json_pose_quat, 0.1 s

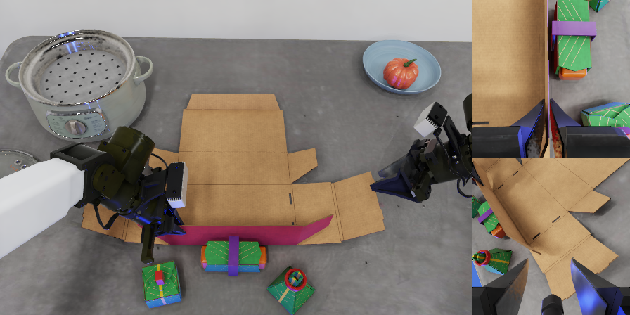R 330 -240 154, 16 67 -73, 76 -55 -35, 43. L 281 98 67, -1 -49 -87, -100 0 1, 2. Camera 1 9 689, 57 -1 -82, -1 -100 1
{"right": {"position": [0.330, -0.240, 0.154], "rotation": [0.298, -0.854, -0.366, -0.218], "gripper": 0.043}, "left": {"position": [0.281, 0.098, 0.067], "rotation": [0.182, 0.685, -0.683, 0.175], "gripper": 0.002}}

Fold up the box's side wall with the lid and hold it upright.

{"right": {"position": [0.362, -0.228, 0.152], "rotation": [0.343, -0.871, -0.289, -0.201], "gripper": 0.042}, "left": {"position": [0.273, 0.099, 0.070], "rotation": [0.182, 0.678, -0.688, 0.182], "gripper": 0.000}}
